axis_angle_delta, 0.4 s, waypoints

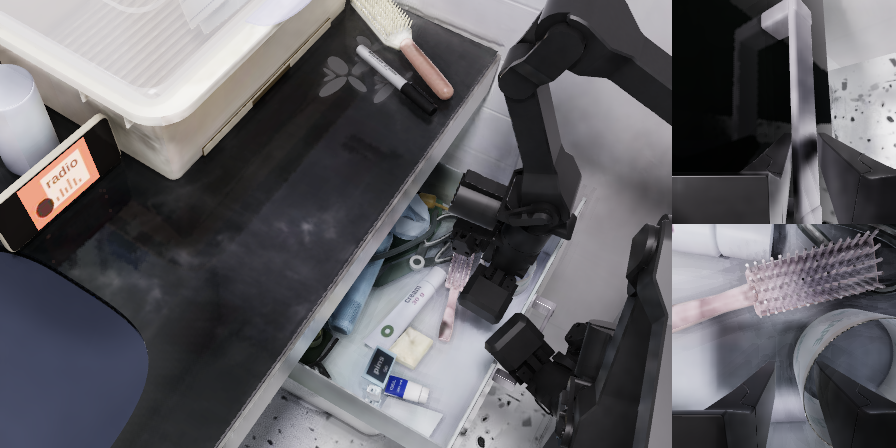R 246 -197 82, 13 -2 -99, 0 -100 2, 23. L 157 -95 108, 52 -49 -70, -80 2 -60, 13. Camera 142 396 1053, 30 -47 -83, -85 -53 0

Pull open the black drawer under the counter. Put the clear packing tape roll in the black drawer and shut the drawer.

right position: 1.1 0.0 10.7; rotation: 0.00 -1.00 -0.02 2.1; gripper: 2.4
left position: 0.0 0.0 0.0; rotation: 0.99 -0.03 -0.10 0.1; gripper: 0.0
